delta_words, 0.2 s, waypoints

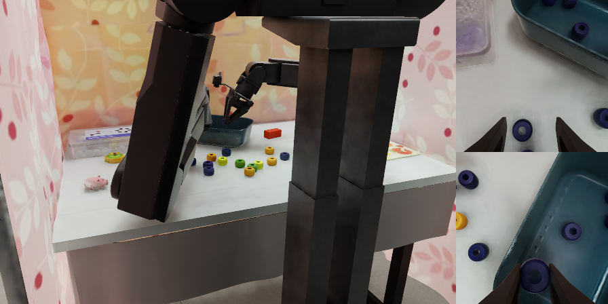R 0 305 1127, -51 86 -8, -14 1 99, 26. L -105 313 1013, -12 76 64, 98 -2 21, 45. Camera 391, 0 34 94, 100 -1 0

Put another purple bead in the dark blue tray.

R left 12 up 7 away 22 tipaway 1 ccw 2 close 14 L left 6 down 13 near 19 tipnear 2 ccw 2 open 1
